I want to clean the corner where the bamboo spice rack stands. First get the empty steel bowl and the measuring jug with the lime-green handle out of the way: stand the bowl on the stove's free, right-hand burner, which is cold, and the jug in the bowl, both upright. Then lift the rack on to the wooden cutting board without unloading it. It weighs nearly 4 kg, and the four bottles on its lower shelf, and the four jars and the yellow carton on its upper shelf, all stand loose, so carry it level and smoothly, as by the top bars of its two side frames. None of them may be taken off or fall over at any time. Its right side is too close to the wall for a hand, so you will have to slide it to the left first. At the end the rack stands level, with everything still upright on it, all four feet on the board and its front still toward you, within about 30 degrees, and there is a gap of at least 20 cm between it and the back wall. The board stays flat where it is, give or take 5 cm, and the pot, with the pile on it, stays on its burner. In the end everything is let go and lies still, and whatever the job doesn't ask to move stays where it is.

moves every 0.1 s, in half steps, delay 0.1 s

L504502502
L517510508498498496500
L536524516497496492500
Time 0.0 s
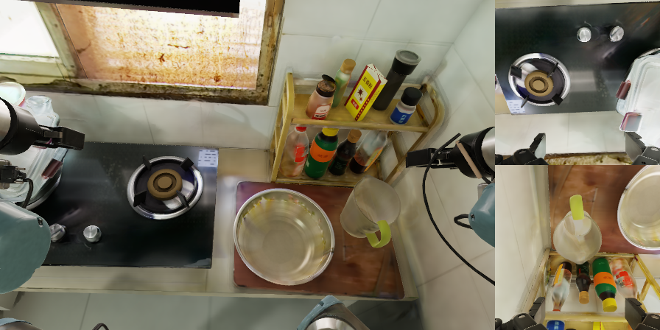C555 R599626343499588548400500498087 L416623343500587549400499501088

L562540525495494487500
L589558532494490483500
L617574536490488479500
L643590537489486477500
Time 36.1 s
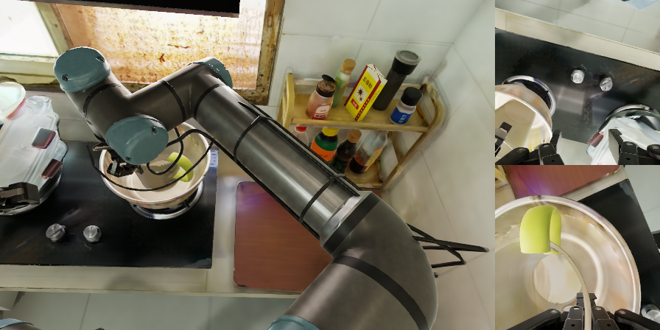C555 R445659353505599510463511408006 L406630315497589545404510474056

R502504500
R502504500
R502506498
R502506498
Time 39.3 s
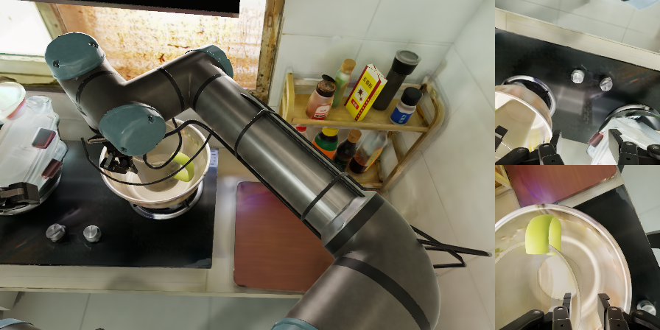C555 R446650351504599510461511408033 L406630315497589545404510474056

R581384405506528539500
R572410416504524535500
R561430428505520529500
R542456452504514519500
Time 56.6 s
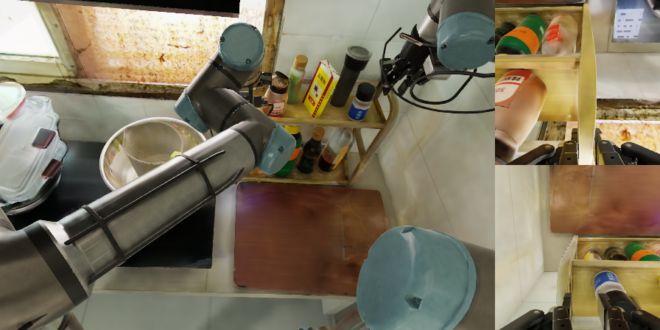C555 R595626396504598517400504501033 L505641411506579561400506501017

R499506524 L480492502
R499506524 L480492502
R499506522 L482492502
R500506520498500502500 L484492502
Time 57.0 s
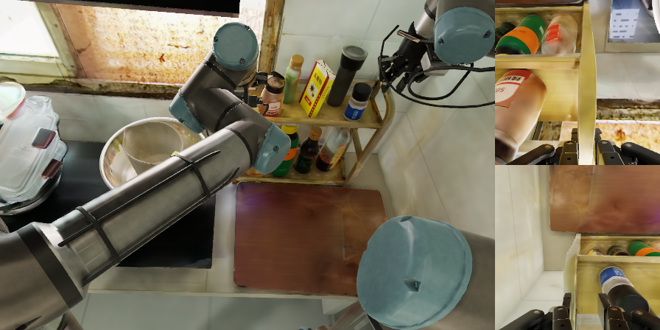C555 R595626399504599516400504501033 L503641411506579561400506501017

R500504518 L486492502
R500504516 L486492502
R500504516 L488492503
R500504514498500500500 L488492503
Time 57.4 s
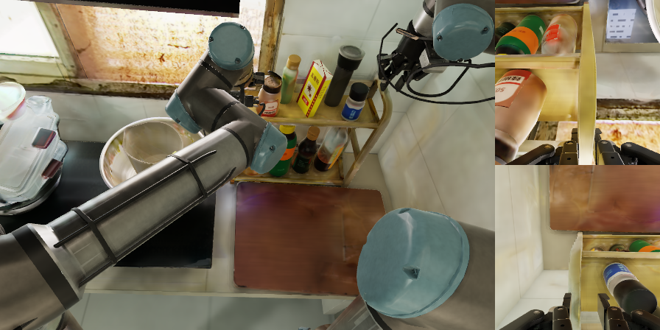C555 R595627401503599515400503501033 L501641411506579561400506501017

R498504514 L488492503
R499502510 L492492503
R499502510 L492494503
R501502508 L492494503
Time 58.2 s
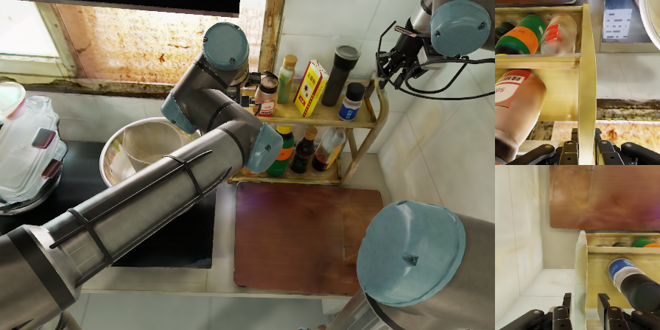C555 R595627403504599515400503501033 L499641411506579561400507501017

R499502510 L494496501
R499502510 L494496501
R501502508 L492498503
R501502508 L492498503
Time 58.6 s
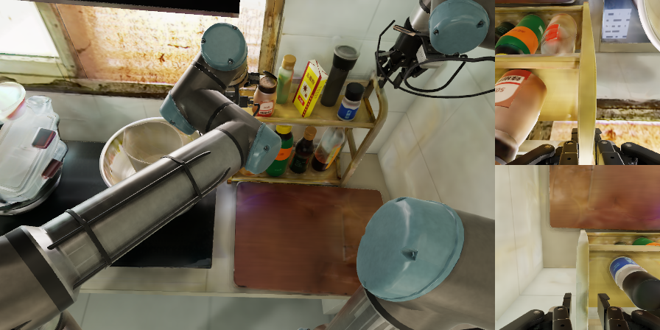C555 R595627404504599514400504501033 L498641411506579561400507501017

R501502508 L492500503
R499502506 L494500501
R499502506 L496500502
L496498502
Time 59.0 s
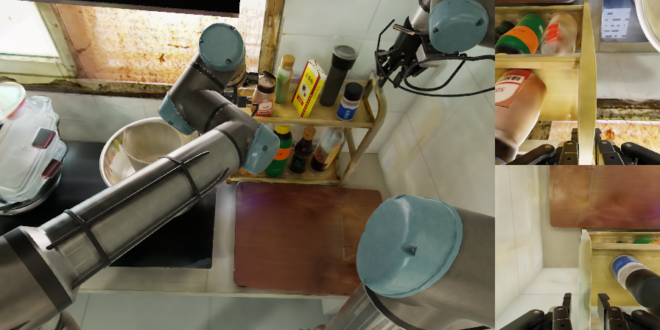C555 R595628405504599514400504501033 L498641411506579561400507501017

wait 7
R500510500
R500520500
R500528502
R498532502
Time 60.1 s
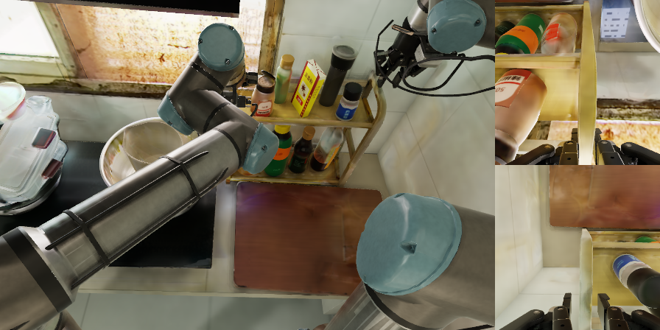C555 R595629405504599514400504501033 L497641411506579561400507501017

R498530502
R498528502
R498522500
R500520500
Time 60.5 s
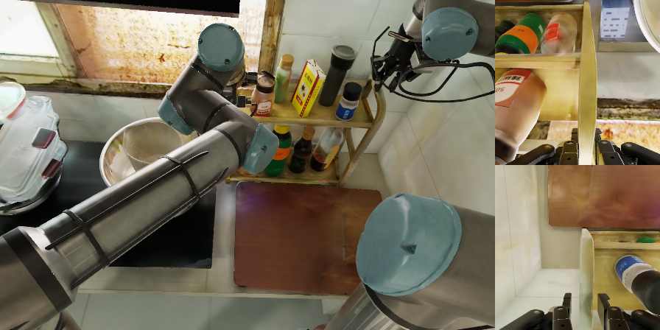C555 R595633406504599513400504501033 L497641411506579561400507501017

R500518500
R500518500
R500516500
R498516500
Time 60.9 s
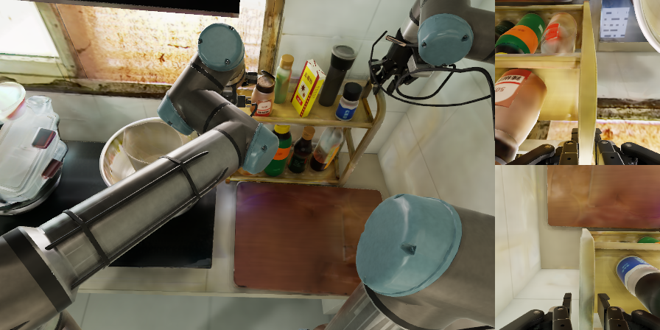C555 R595635406504599513400504501033 L497641412506579561400507501017

R498514500
R498512500
R498510500
R500508500
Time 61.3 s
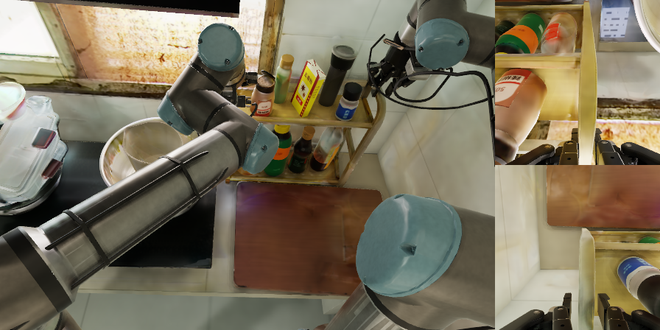C555 R595637406504599514400504501033 L497641412506579561400507501017

R500508500
R500508498500502500500
R500508498
R500508498
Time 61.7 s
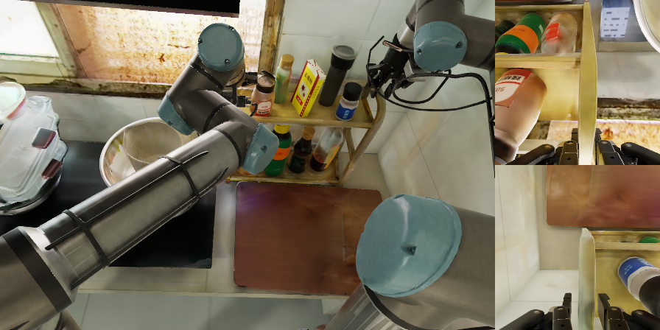C555 R595639406504599514400504501033 L497641412506579561400507501017

R500506500
R498506500
R498506500
R498508500
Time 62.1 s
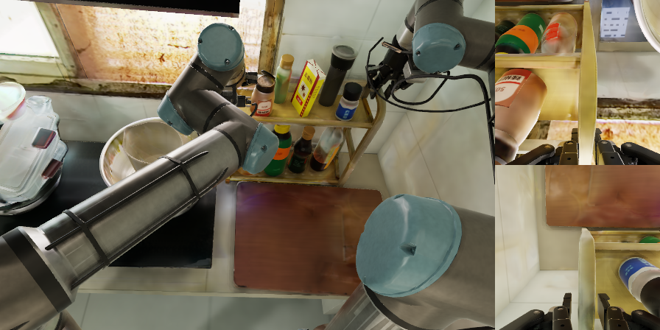C555 R595639406504599513400504501033 L497641412506579561400507501017

R500508500
R500510500
R500508500
R500506500
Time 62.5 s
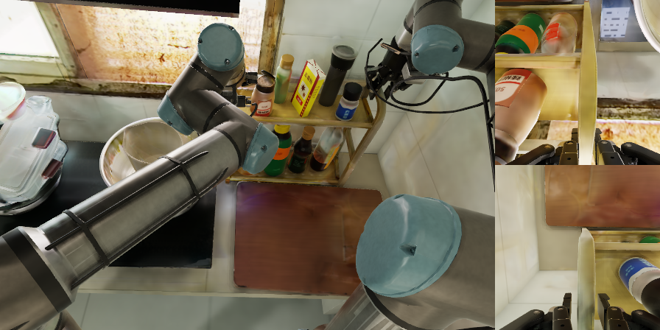C555 R594640406504599513400504501033 L497641411506579561400507501017

hold
hold
hold
hold
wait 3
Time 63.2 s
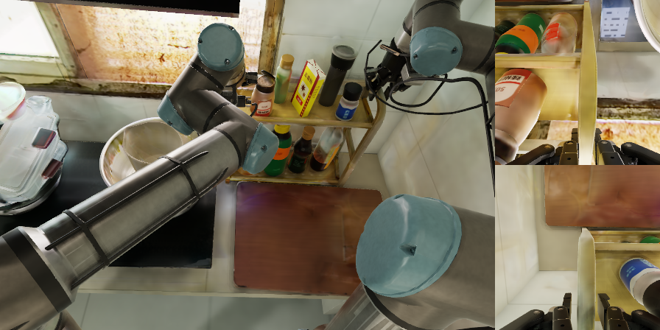C555 R594641406504599513400504502033 L497641411506579561400507501017

R500498498500500500467
R500498498500500500467
R500498498500500500467
hold
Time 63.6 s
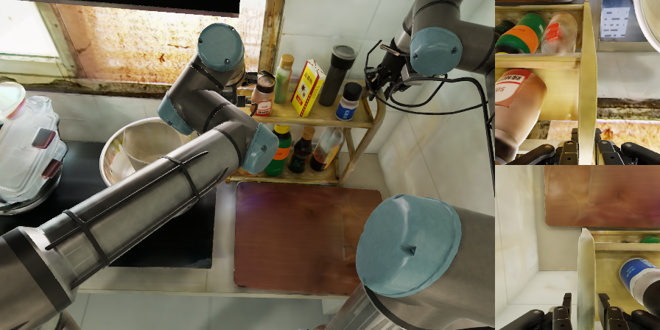C555 R594641406504599513400504502028 L497641411506579561400507501017

R500498500500500500476
R500498500500500500481
R500498500500500500480
R500498500500500500481
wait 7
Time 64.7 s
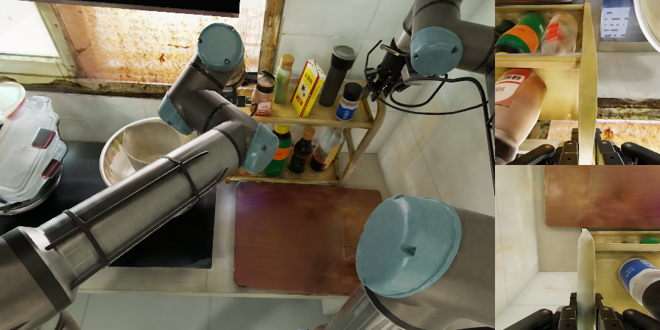C555 R594641406504599513400503501019 L497641412506579561400507501017

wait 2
R500496502 L500498500
R500490502 L500492500
R500484500 L500486498
R500476500 L500476498
R500470498 L500468498
R500462498 L500458498
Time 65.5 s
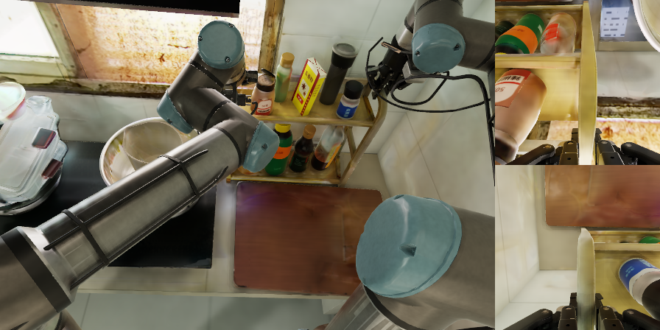C555 R594639406504599514400504501019 L497640411506579561400507501017

R500458498 L500454498
R500456498 L500452498
R500458498 L500452498
R500462498 L500458498
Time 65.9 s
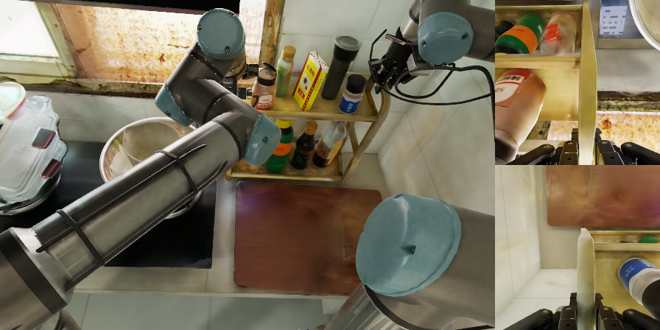C555 R594634406504599514400504501019 L497635411506579561400507501017

R500468498 L500462498
R500476498 L500472498
R500482498 L500478498
R502490498 L500486498
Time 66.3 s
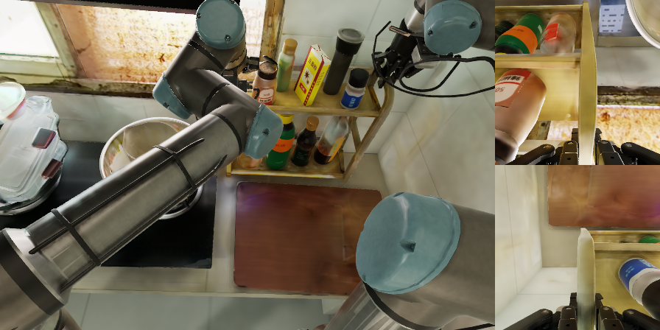C555 R594629406504599514400504501019 L497630411506579561400507501017

R502496498 L500490498
L500494498
hold
hold
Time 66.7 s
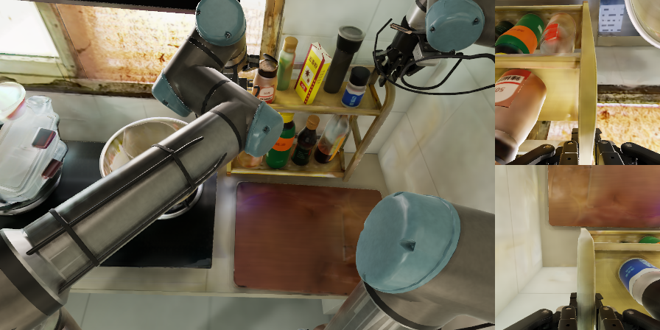C555 R594628406504599514400503501019 L497629411506579561400507501017

hold
R500502498 L500498498
R501502494 L500498496
R501502488 L501498488
R500502480 L500500480
R501500470 L501502470
R500496462 L500504464
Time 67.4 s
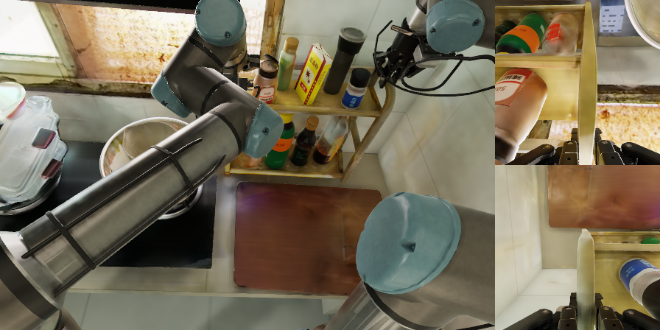C555 R594629405503599513400503501019 L497628410506578562400507501017

R501496458 L501504458
R501496454 L501504456
R500496452 L501504454
R500496452 L502506452
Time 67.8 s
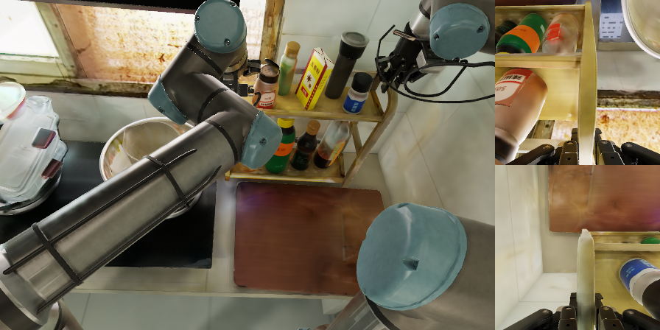C555 R595629399504599513400503502019 L498628404506578562400507501017

R500498452 L500506452
R500498452 L500506452
R500498452 L500506452
R500498450 L502506452
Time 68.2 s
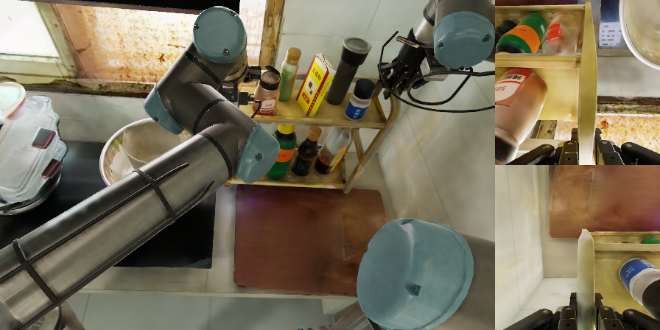C555 R595629394504599513400503501019 L498628399506578562400507501017

R500498450 L502506452
R500498450 L502506452
R500498452 L502506452
R500496452 L502504452
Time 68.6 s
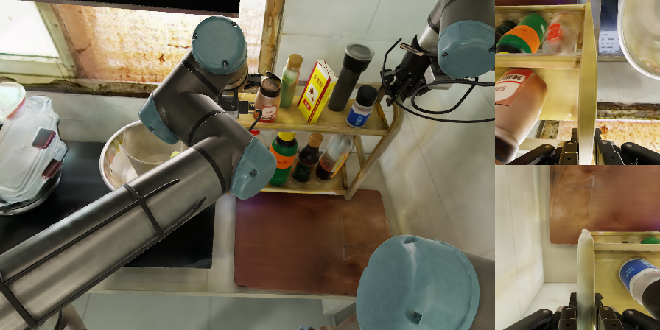C555 R595629389504599513400503502019 L498628394506578562400507501017

R500496452 L502504452
R500498452 L502506452
R502498452 L502506452
R502498450 L503506452
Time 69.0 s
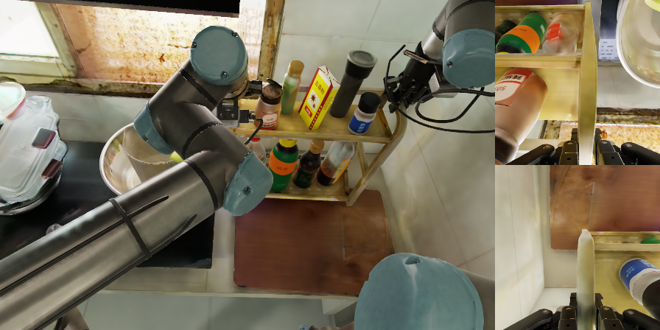C555 R595629383504599513400503502019 L498628388506578562400507501017

R504498450 L503506452
R504498450 L505506452
R505498452 L507506453
R507500453 L507506453
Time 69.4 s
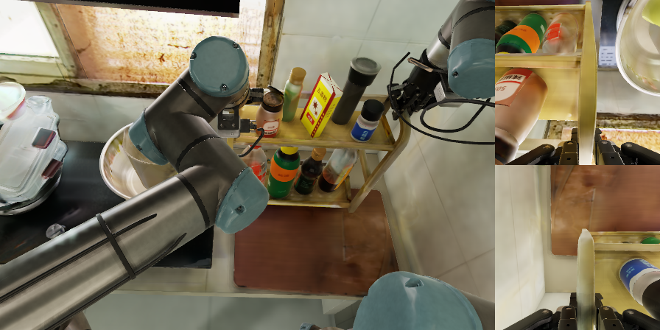C555 R596628376504599513400503501019 L499628381506578562400508501017

R507500453 L509508453
R509500453 L511508453
R511500453 L511508453
R513500453 L513508455
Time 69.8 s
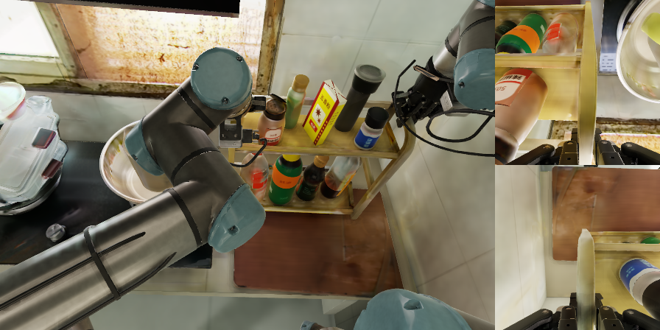C555 R597628372504599513400504501019 L500628376506578562400508501017

R513500453 L515508455
R515500453 L515508455
R517502454 L517508456
R517502454 L519508456
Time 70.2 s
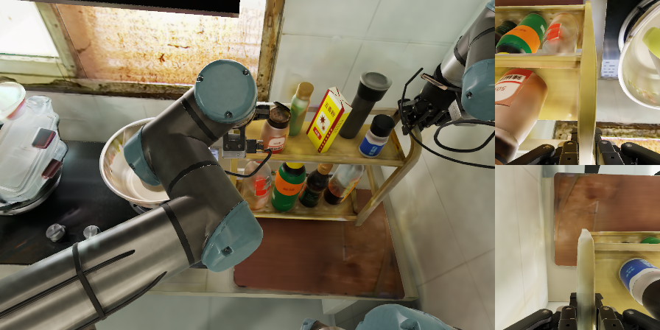C555 R599629366504599513400503502019 L502628371506578562400508501017

R519502456 L519508458
R521502456 L521508458
R521502456 L523508458
R523502458 L523508460
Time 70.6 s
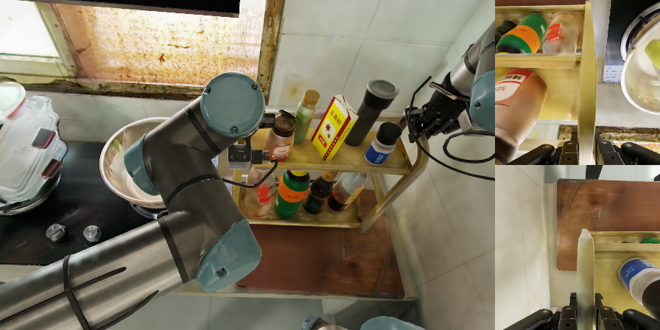C555 R601629361504599513400503502019 L504628366506578562400508501017

R523502458 L523508460
R523502458 L525508461
R523502458 L523508460
R523502460 L522508462
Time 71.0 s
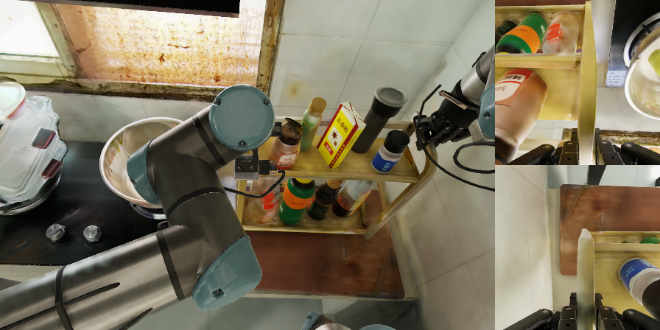C555 R605629355504599513400503502019 L508629360507578562400508501017

R518502468 L518508470
R516502470 L517508472
R515502472 L515508474
R515502474 L515508476
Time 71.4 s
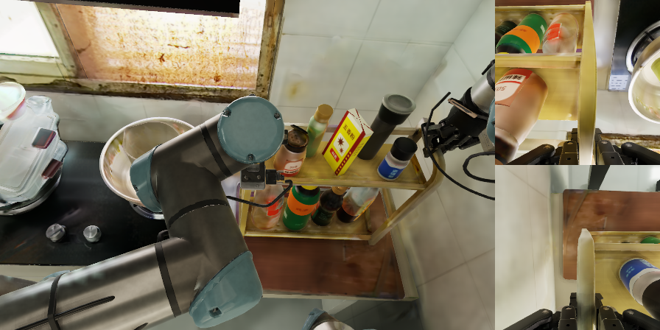C555 R607629352504599513400503502019 L510629357507579562400508501017

R510500479 L510508481
R510504481 L510510483
R508506483 L508512485
R508508483 L508514485
